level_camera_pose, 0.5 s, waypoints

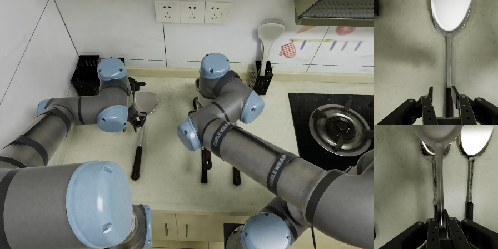R 72 857 518, 0 100 0, 100 0 -4, 14. L -202 897 542, 0 100 0, 100 0 -4, 38. Camera 994, 0 85 53, 100 0 0
R518714380500600500600500496014 L450724385500600500600500496038

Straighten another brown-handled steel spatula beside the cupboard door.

R489733382500600500600500495000 L434703385500600500600500496039
